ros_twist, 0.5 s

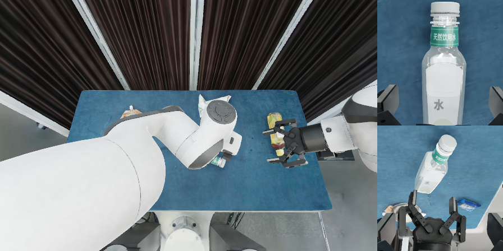R 403 -269 253, 0 70 -71, -100 0 0, 85. L 419 -83 125, 0 0 -100, -93 36 0, 85. Camera 233 -11 794, 40 1 -92, 3 -100 1

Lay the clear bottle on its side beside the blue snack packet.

right_twist: {linear: {x: 0.000, y: 0.000, z: 0.000}, angular: {x: 0.00, y: 0.00, z: 0.00}}
right_gripper: {position: 0.085}
left_twist: {linear: {x: 0.007, y: 0.030, z: -0.154}, angular: {x: 0.00, y: 0.00, z: 0.00}}
left_gripper: {position: 0.085}
